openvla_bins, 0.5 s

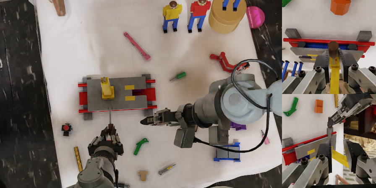R 14 73 1182, -71 15 69, -70 -8 -71, 21. L -86 98 1289, 6 -46 88, -99 9 12, 14. Camera 1359, 0 -24 -97

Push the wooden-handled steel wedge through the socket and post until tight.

128 128 128 128 128 128 54 125 122 138 124 112 131 0
